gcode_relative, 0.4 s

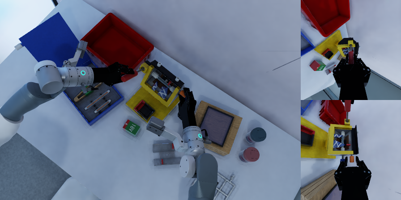R 678 -66 159, 72 60 -34, 45 -3 89, 34. L 618 119 191, 69 -49 -53, 54 -14 83, 20. Camera 383 -143 1030, 23 17 -96, 60 -80 0

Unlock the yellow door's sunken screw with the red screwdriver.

T1 G91 G1 X0.0 Y0.0 Z0.0 A0.0 B0.0 C0.0 S34.3
T2 G91 G1 X-12.7 Y0.3 Z8.4 A0.1 B0.0 C-0.1 S0.0
